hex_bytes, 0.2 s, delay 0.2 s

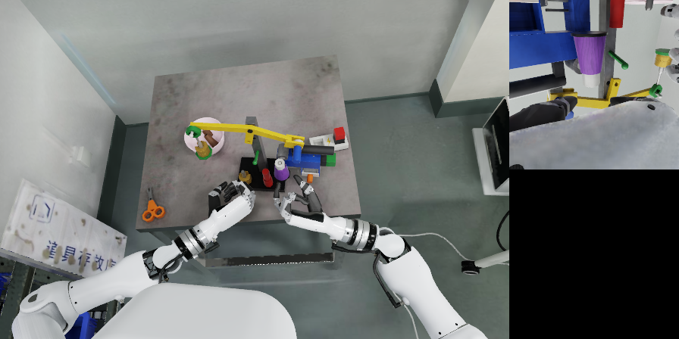R -40 756 359, -38 -5 92, -92 -1 -38, 34, tips -39 123 190, -45 174 208, -50 121 152, -70 125 143, -91 130 136. L -178 835 397, 6 30 95, 100 -1 -6, 42, tips 21 90 202, 22 167 214, 33 118 159, 55 122 155, 77 127 151. Camera 908, -13 88 46, 99 15 0

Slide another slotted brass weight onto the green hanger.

8008008008008008009AD8008008008008008008008008008008008008008008007CC8248337C17EC7FD96B800800800800800800800800800800800800800800800
